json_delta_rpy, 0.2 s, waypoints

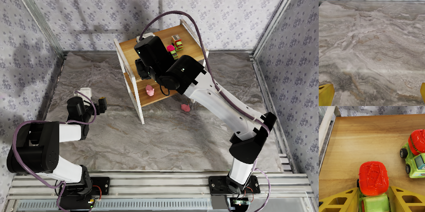R 354 41 351, 76 32 -56, 39 -92 0, 29. L 380 321 69, 89 3 -45, 4 -100 2, 93. Camera -112 -4 852, 50 0 -86, -1 -100 -1

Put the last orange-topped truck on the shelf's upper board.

{"right": {"position": {"x": -3.4, "y": -9.9, "z": 2.6}, "rotation": {"roll": -0.1, "pitch": -0.4, "yaw": -0.3}, "grip": 0.27}, "left": {"position": {"x": 0.1, "y": -0.1, "z": 0.2}}}
